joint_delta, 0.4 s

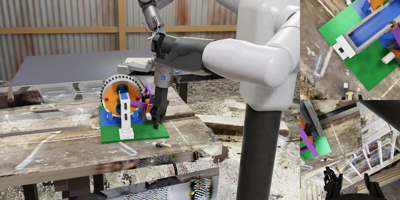R joints 124 30 -125 -92 -99 -40 -64, 340 -14 219, -32 45 -84, -94 0 35, 45. L joints -76 50 82 -105 -148 65 65, 401 156 75, 8 -13 -99, -51 -86 7, 27. Camera 489 1137 531, -6 -93 -36, -100 6 0

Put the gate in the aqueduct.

R510494486500511509502501 L290420746579500520363501
